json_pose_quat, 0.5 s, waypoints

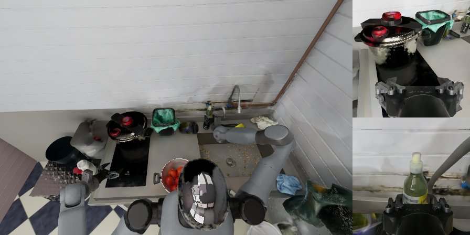R 722 -214 166, 92 6 -38, 6 -100 0, 56. L 305 456 188, 74 -31 -59, -39 -92 1, 102. Camera -121 61 1114, 66 0 -75, -4 -100 -3
{"right": {"position": [0.722, -0.214, 0.166], "rotation": [0.017, -0.830, -0.027, -0.557], "gripper": 0.056}, "left": {"position": [0.305, 0.456, 0.188], "rotation": [0.091, 0.875, -0.175, 0.442], "gripper": 0.102}}

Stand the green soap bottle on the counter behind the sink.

{"right": {"position": [0.721, -0.213, 0.159], "rotation": [0.018, -0.830, -0.028, -0.556], "gripper": 0.046}}
